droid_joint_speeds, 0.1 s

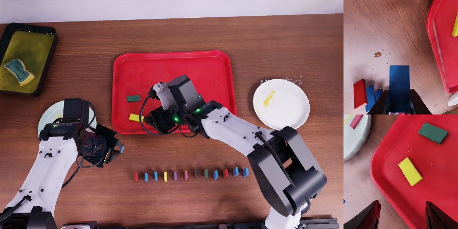R joints 33 109 65 -8 -27 9, 342 74 78, 21 68 -70, 61 -65 -45, 40. L joints -1 82 48 -48 27 -63, 248 172 84, 12 -46 -88, 85 -40 33, 19. Camera 27 28 902, 36 -1 -93, -4 -100 0

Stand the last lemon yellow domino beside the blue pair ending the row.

[0.05, 0.26, 0.16, 0.14, 0.00, -0.67, 0.58, 0.24, -0.13, -0.25, -0.15, 0.24, -0.19, 0.86]
